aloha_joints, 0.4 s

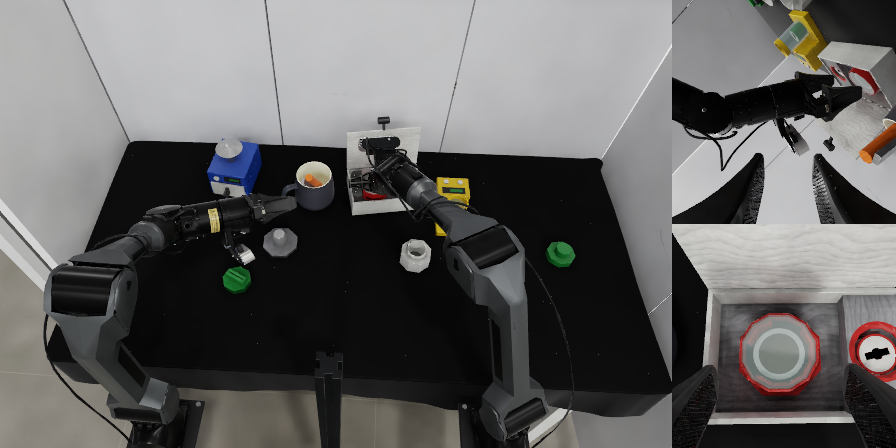R joints 27 120 -96 -21 39 33, 501 -96 78, 58 8 -81, 13 -99 0, 78. L joints -4 92 -49 81 -63 84, 349 91 189, 38 -90 -19, 59 40 -71, 30. Camera -243 -19 961, 58 1 -81, 2 -100 0
[-0.078, 1.602, -0.861, 1.415, -1.096, 1.466, 0.30, 0.471, 2.097, -1.682, -0.358, 0.678, 0.568, 0.78]

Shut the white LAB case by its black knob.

[-0.078, 1.602, -0.861, 1.414, -1.096, 1.466, 0.30, 0.477, 2.089, -1.676, -0.352, 0.692, 0.562, 0.78]
